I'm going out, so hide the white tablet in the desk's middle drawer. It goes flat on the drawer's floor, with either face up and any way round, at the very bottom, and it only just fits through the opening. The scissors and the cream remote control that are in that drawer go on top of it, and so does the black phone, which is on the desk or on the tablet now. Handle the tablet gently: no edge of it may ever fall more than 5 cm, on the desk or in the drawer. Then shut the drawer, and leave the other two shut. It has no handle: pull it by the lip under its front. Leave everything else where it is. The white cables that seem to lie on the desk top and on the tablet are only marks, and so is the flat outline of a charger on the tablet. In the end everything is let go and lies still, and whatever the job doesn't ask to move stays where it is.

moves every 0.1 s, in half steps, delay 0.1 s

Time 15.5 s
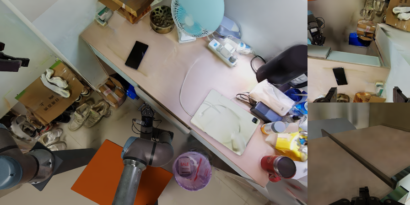C577 R492758318508451587400500509000 L402615312524588540415499553088

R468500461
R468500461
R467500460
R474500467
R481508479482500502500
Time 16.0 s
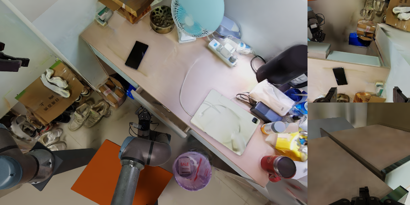C577 R487758312508450586400500509000 L402615312524588540415499553088

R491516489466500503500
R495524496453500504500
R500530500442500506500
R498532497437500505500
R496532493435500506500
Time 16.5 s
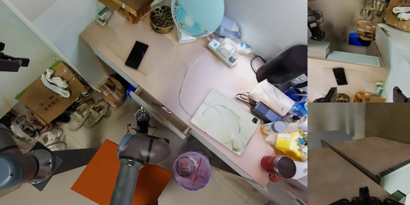C577 R485761311509469595400500509000 L402615312524588540415499553088

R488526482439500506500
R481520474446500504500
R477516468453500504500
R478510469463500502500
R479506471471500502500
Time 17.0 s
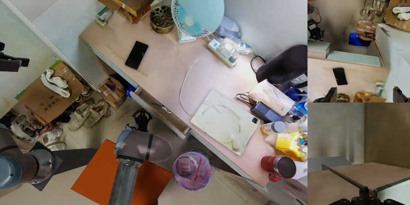C577 R484764309509496599400500509000 L402615312524588540415499553088

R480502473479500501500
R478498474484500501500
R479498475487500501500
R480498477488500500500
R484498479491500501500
